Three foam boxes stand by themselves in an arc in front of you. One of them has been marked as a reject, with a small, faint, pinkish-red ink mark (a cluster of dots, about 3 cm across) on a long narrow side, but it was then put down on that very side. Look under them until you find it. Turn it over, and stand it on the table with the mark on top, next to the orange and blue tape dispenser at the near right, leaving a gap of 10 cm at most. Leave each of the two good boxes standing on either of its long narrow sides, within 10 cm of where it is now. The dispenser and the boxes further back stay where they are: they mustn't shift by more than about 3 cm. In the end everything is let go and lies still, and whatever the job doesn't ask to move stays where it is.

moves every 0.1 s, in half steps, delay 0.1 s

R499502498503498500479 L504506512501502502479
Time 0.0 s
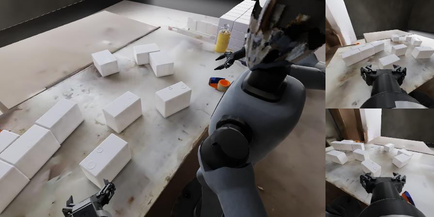C546 R580659497422559523526498596102e691622409 L440655312455555570585502553102e558627231

R499506496503496500480 L505514524504502502479
R498514491508494501485e506472491 L515530556508506504484e505480496
R499518488511490502495e505470486 L523540580509508506500e501478494
R501530482513488500500 L539554608508512504500
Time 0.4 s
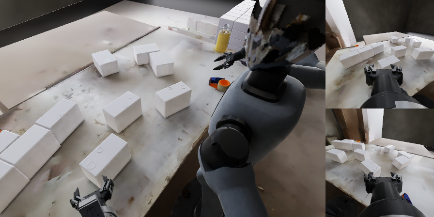C546 R579660496421557523523493597083e691621408 L441658319455551573586502551081e558626231

R498532484517486502500 L542552626510516507500
R497534482518486504500 L548544637509518508500
R494532482520486503500 L548540634509516508500
R496534485520486503500 L551530637507516510500
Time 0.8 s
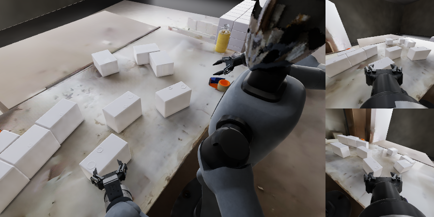C546 R579666493418553522513480597082e692620405 L448669343459545580590505544081e552629231

R495534484520486503500 L553528633505516506500
R495536486520486503500 L557518635503520508500
R495536486520486503500 L556516631503520510500
R494536489520488503500 L554512625501520512500
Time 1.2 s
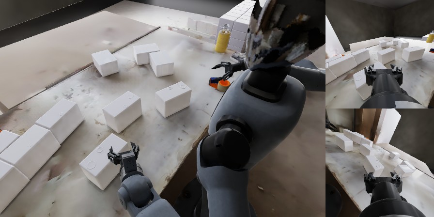C546 R578673490415548520503465594082e691622403 L457674369466540585594510533081e534632232

R494534489520488503500 L556510618498518511500e353488528
R492530489518488501500 L551506604497518512500e351476538
R493528490517490502500 L553506593496518511500
R491526492517490502500 L544508585497518512500
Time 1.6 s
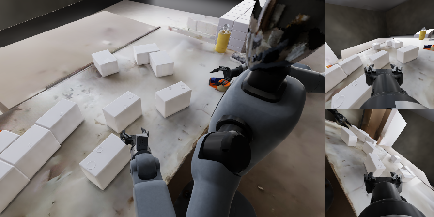C546 R576679488413544519495452587082e690626402 L467676392473539588596519522081e507632238

R492528493516492501500 L544508582495518514500
R490530493516490501500 L544514585493520518500
R487532490518488501500 L552508596497524520500
R484536492523488500500 L556514598496528525500
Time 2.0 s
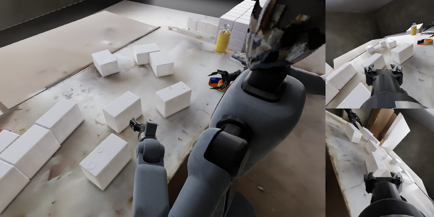C546 R574685487411542518488441580082e689630402 L476678409481539590595531507081e494644251

R480536490523488500500 L560520600495530529500
R477536490522488499500 L561530594494534535500
R476536491522488499500 L562534589495536536500
R476532491522488499500 L557544575495538539500
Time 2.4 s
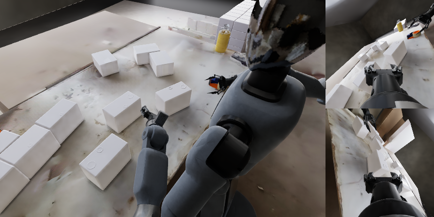C546 R570693485410540517480428567082e687636402 L489682429492539592583553484081e487659269

R477530492519490498500 L555546566496538541500
R475526494518490497500 L548554554497538540500
R472524493518490497500 L549558548497540540500
R475520494514492499500 L538558537498536537500
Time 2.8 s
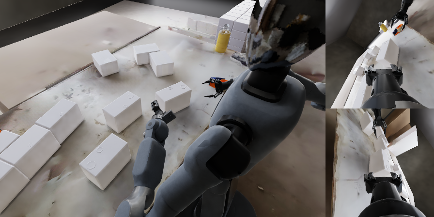C546 R566699484410540515473420554082e685642403 L501691442507540591556574463081e481662283

R478516494512494499500e500498520 L532552529499530531500e490508540
R486512498507496500500e506484525 L518540517498520521500e498508524
R491510494503496498500 L513526510500512513500
R498508497 L504510505500506507500
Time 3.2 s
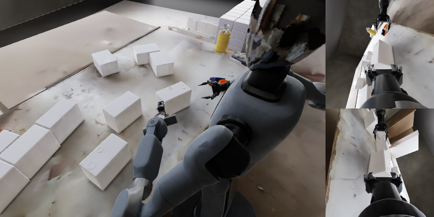C546 R562701483409539515471416547082e684643406 L507700447516543589533583454081e478663290

L504504502
hold
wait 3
R493510510 L492508513
R484518522 L485518524
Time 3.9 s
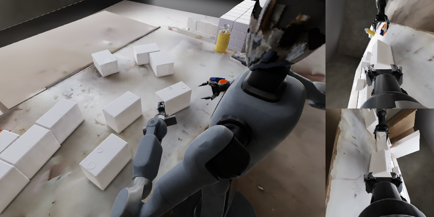C546 R561702483410540515470416546082e684644408 L507701448517543589530583454081e478664292

R465538549502502499500 L467542550502504499500
R451556567e469532589 L456560571503506498500
R441560572502502499500e461534595 L443570578503504498500
R445564569503504498500 L447572573503504498500
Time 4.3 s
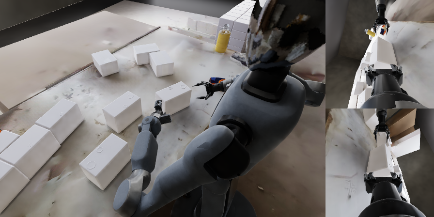C546 R554710493410540516470416546082e680649418 L503708459521540589529584455081e478667301

R453548551 L461558557503506498500e517522562
R461534535502504499500e469526539 L473546543503506498500e516518551
R466520515e479514526 L490526533
R469510499 L502520526
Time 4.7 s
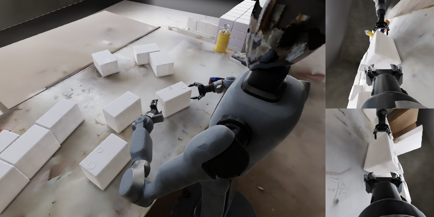C546 R545719502411541519471416545082e672656429 L497717470527537589529585456081e481671313

R476504491 L516506521
R479500486 L521502514
R484494482 L522494506
R487486480 L521486502
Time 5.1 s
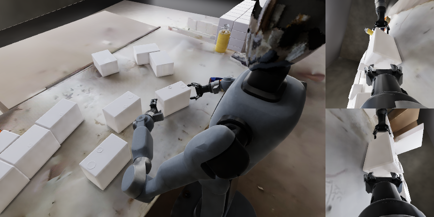C546 R541720503412542521471416545082e671657430 L497719474524537590529585457081e481671316

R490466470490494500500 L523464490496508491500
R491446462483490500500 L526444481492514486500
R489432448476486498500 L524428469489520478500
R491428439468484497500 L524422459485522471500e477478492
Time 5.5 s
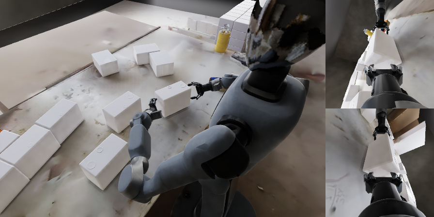C546 R542716498413546514467422553082e673653432 L497715469531542585533579449081e479669315

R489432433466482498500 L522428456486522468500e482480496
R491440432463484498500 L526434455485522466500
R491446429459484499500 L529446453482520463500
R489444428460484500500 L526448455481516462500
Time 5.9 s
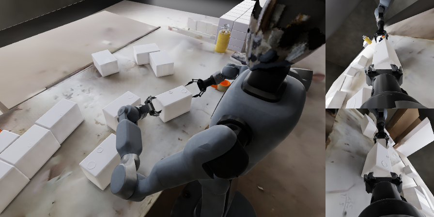C546 R543706488415552494459440568082e675644439 L497703459551544574542562434081e474663314

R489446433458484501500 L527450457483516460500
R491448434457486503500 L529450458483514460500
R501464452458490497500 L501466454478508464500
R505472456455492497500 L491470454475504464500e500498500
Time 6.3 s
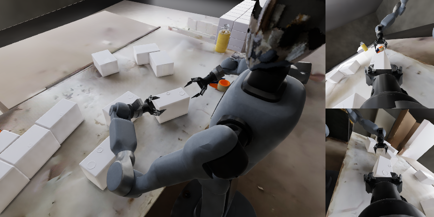C546 R541695474416545469451463579082e674638446 L503693449571535561548539422081e472661316

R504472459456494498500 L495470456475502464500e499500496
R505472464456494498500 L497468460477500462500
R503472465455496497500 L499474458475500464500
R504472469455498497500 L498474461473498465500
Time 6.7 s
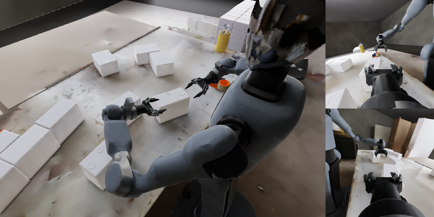C546 R542689464419533452447492584082e672636451 L503686440580525554553511416081e471660315

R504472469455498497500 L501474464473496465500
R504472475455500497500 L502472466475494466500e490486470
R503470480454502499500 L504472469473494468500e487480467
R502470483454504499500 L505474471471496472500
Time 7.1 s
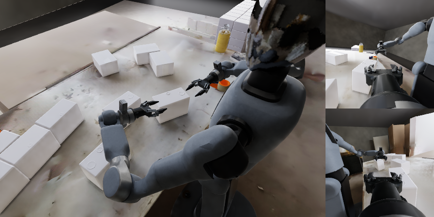C546 R543682458420517443446521582082e670637453 L503680433583514553555481419081e470659310

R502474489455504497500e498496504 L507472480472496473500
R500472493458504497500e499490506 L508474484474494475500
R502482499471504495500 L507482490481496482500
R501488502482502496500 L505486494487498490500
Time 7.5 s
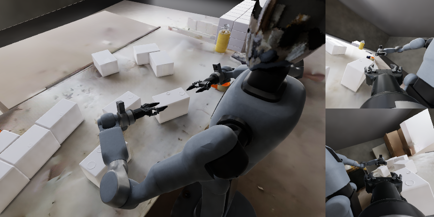C546 R543676455418500443449546573082e670637453 L504675430584509554552456427081e469657306

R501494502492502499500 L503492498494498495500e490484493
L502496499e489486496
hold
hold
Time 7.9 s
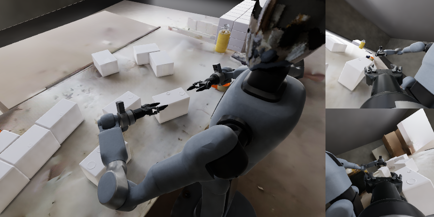C546 R543675455418498443450551570082e670637453 L504674429583508555551451430081e468655304

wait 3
R499502498506500501500 L503504500504500505500
R499504498513502500500 L504508502504500509500
R499512498526504501500 L508518504510500520500
R499518498537506502500 L508526507515500529500
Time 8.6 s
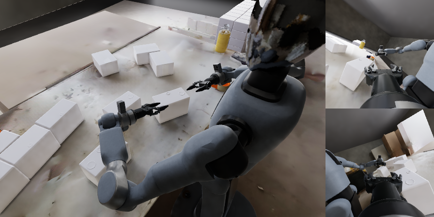C546 R543676456417502445452546575082e671636452 L505676430583511555554456428081e468655304

R502522499547508502500 L510530507518502537500e492484489
R504526499553508500500e531484461 L509534508521502542500e492486486
R509528498554510502500 L505536506523502543500
R513530498554510502500 L504534505521500542500
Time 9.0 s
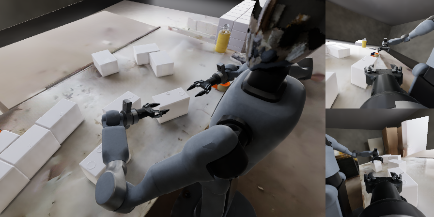C546 R543682457413520454456516589082e676634446 L505683432577526558563483424081e467653302

R516532498551510501500 L501532504521500542500
R517530500551510501500 L501530502523502540500
R518530501550510503500 L498528501523502540500
R520528500548510504500 L496528501522502539500e512508476
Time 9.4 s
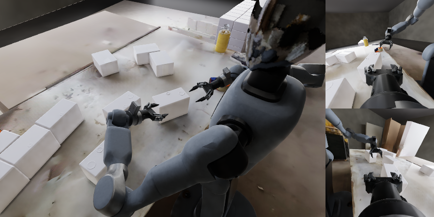C546 R546690458411535472463480591082e683635432 L504690434567539563563516424081e467652297

R520528503548510504500 L494524502523502538500e515512474
R520526503547508502500 L492520503525502539500
R520522503545508503500 L488518501525500539500
R518520504544508505500 L493516500526500538500
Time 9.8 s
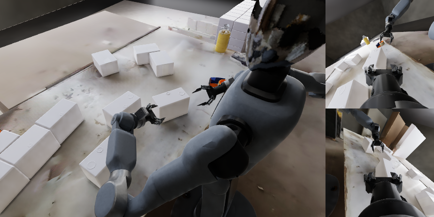C546 R551697460409540491469448579082e686637415 L501695435554546571553546429081e469652292

R517520502541506504500 L494518499526502538500
R514516505541504504500 L494514499526502538500
R512512506535504506500 L494510499523500533500e523514470
R509506506529504505500 L498510497519500528500e522516473
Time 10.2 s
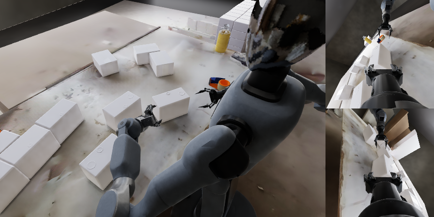C546 R554701462408538507473424560082e685641399 L498698435541545579536572440081e471652286

R506506505520502503500e500498480 L499502498514500519500
R502504503511502502500e507486502 L499500498508500511500
R503508498 L500500500504500505500
R500506497
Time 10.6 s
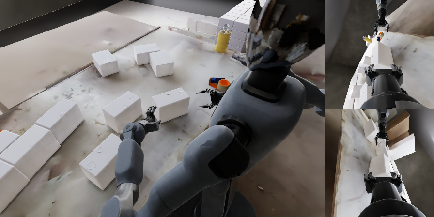C546 R555701463407534513476417550082e684642393 L497699435535543583526581447081e474654282

hold
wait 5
R494510512 L494510512
R487518522 L488518524
R471538552 L474542552
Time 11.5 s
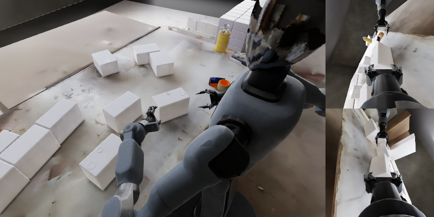C546 R555702464407535513476417550082e684644396 L497700436536543583526581447081e474655284

R460554573e477548595 L464560575
R454560582e469548601 L461570582499500498500
R455562577502500499500 L459570579
R459546559 L467558563496498498500e514532575
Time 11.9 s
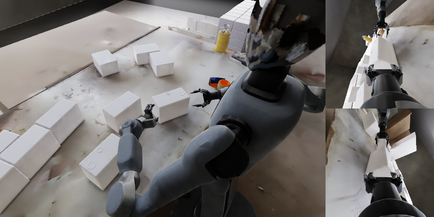C546 R547712477407535513476417549082e679652410 L493710451537541583526581448081e475662298

R466534541503502500500 L479544546e513526558
R468520517 L497526532
R468512504e487510522 L511518524
R474504495e493504518 L516506518
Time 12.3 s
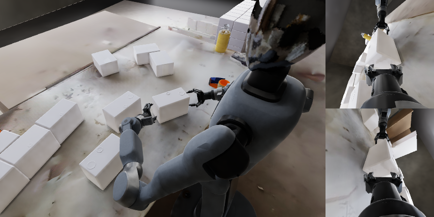C546 R539718484407535515476416548082e673659418 L490717460537542583527580447081e477667309

R479502486 L521502512
R485500484 L523502508
R490500483 L524500505
R492498483 L524500502
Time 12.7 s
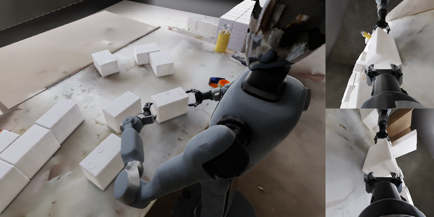C546 R537719485408535516477416548082e672660420 L490718461535543583527581447081e477667310

R492498483 L522500503
R494498485 L522500503
R494498485 L524500502
R492498483 L524500502
R492498483 L522500503
R494498485 L522500503
R494498485 L524500502
R492498483 L522500503
R492498483 L522500503
R494498485 L524500502
R492490483 L524492502500506497500
R491482482496498501500 L526484501500506497500
R495460474487494500500 L530460490494510489500
R499438466480490497500 L534438482488512481500
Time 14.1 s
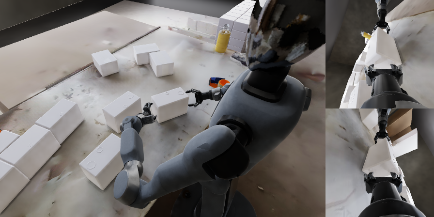C546 R538718484408537515475418551082e673659421 L490717460536544582528579445081e476666310

R501426459475486496500 L538426474484516475500
R501426452468482497500 L540426467481518469500
R503434450464482495500 L541436464481516464500
R503438450464482495500 L539444465479514463500e493494518
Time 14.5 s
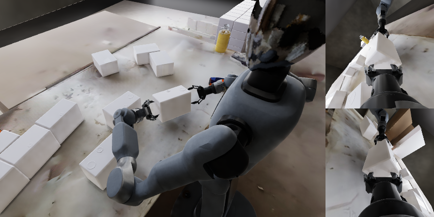C546 R540708478410544500467433566082e677649427 L494706453552547571536563432081e472661310

R503442448462484496500 L539450465477512460500e500500520
R504444452459484496500 L539448468479510458500
R505446454458486497500 L540450470479510458500
R507448460458488497500 L541450471479508456500
